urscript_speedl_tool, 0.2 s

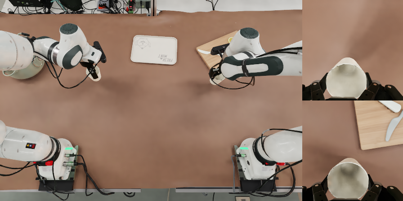R 378 921 492, -1 100 -1, 96 1 28, 78. L -341 921 520, -1 100 -1, 46 0 -89, 78. Camera 1037, -1 94 35, 100 1 0

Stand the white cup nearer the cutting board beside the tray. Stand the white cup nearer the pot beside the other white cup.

speedl(in_tool([0.028, -0.104, 0.005, 0.00, 0.00, 0.00]), a=5) # right
rq_move(148) # right
speedl(in_tool([0.052, 0.049, 0.000, 0.00, 0.00, 0.26]), a=5) # left
rq_move(148) # left
